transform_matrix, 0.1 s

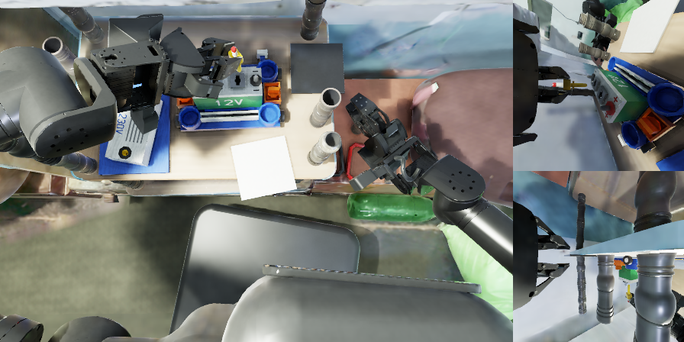R 450 -160 6, 76 65 0, 0 0 100, 28. L 459 116 184, 48 -70 -53, 79 61 -9, 25. Camera 168 55 730, 16 1 -99, 5 -100 0
right matrix: -0.648 -0.002 0.762 0.450 0.762 0.001 0.648 -0.160 -0.002 1.000 0.001 0.006; gripper: 0.028
left matrix: -0.385 0.790 0.477 0.459 0.371 0.605 -0.704 0.116 -0.845 -0.094 -0.526 0.184; gripper: 0.025

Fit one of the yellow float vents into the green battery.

right matrix: -0.648 -0.003 0.762 0.450 0.762 0.002 0.648 -0.160 -0.003 1.000 0.001 0.006
left matrix: -0.338 0.814 0.473 0.445 0.444 0.581 -0.682 0.115 -0.830 -0.020 -0.558 0.177; gripper: 0.014
